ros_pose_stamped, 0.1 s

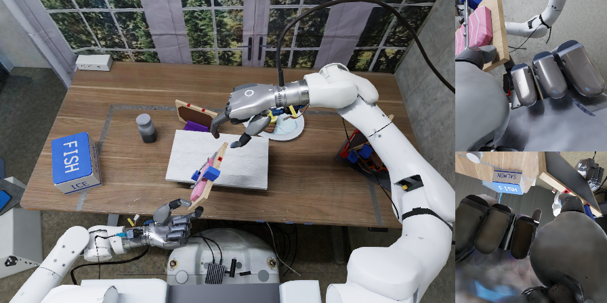R 392 -11 368, -22 42 -88, -46 -84 -28, 34, tips -57 -138 237, -56 -182 236, -25 -143 134, -4 -144 128, 9 -151 122. L 270 76 235, 16 -56 82, -37 -80 -47, 8, tips -75 150 218, -74 165 219, -40 140 131, -21 144 128, -4 149 121. Camera -2 -2 986, 50 -2 -86, -1 -100 1
right_pose: {position: {x: 0.3916, y: -0.0108, z: 0.3682}, orientation: {x: -0.946, y: 0.214, z: 0.160, w: 0.184}}
right_gripper: {position: 0.0339}
right_thumb: {thumb_x: -0.0573, thumb_y: -0.1378, thumb_z: 0.2367}
right_index: {index_x: -0.0558, index_y: -0.1816, index_z: 0.2359}
right_middle: {middle_x: -0.0255, middle_y: -0.1434, middle_z: 0.1344}
right_ring: {ring_x: -0.0036, ring_y: -0.1439, ring_z: 0.1277}
right_little: {little_x: 0.0095, little_y: -0.1510, little_z: 0.1218}
left_pose: {position: {x: 0.2698, y: 0.0762, z: 0.2354}, orientation: {x: 0.129, y: -0.274, z: 0.940, w: 0.159}}
left_gripper: {position: 0.0079}
left_thumb: {thumb_x: -0.0753, thumb_y: 0.1500, thumb_z: 0.2175}
left_index: {index_x: -0.0744, index_y: 0.1647, index_z: 0.2185}
left_middle: {middle_x: -0.0402, middle_y: 0.1401, middle_z: 0.1312}
left_ring: {ring_x: -0.0207, ring_y: 0.1444, ring_z: 0.1280}
left_little: {little_x: -0.0044, little_y: 0.1488, little_z: 0.1211}

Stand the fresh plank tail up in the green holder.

right_pose: {position: {x: 0.3917, y: -0.0107, z: 0.3683}, orientation: {x: -0.946, y: 0.214, z: 0.160, w: 0.184}}
right_gripper: {position: 0.0361}
right_index: {index_x: -0.0556, index_y: -0.1813, index_z: 0.2358}
left_pose: {position: {x: 0.2608, y: 0.0793, z: 0.2391}, orientation: {x: 0.138, y: -0.247, z: 0.945, w: 0.166}}
left_gripper: {position: 0.0000}
left_index: {index_x: -0.0748, index_y: 0.1655, index_z: 0.2189}
left_ring: {ring_x: -0.0207, ring_y: 0.1444, ring_z: 0.1281}
left_little: {little_x: -0.0044, little_y: 0.1488, little_z: 0.1210}
